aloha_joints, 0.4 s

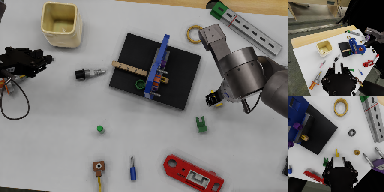R joints 61 39 -95 -88 119 53 -48, 376 -169 41, 1 0 -100, 42 -91 0, 37. L joints -8 77 36 -111 -82 29 -8, 401 237 171, 45 -55 -70, -46 -82 35, 21. Camera 149 -7 1087, 20 2 -98, 10 -99 0
[-0.143, 1.352, 0.628, -1.941, -1.423, 0.510, -0.133, 0.31, 1.063, 0.685, -1.662, -1.529, 2.069, 0.928, -0.830, 0.53]

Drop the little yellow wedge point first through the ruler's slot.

[-0.143, 1.352, 0.628, -1.942, -1.422, 0.511, -0.133, 0.32, 1.058, 0.659, -1.699, -1.484, 2.052, 0.895, -0.790, 0.54]
